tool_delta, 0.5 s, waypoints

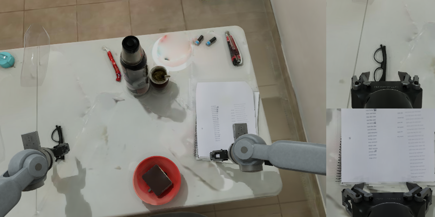R 237 1169 224, -1 99 13, 100 1 4, 101. L -380 1111 246, -9 92 39, 97 -1 23, 72. Camera 1182, 0 94 33, 100 0 0

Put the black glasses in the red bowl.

R495517436500500500499 L503495547500500500501
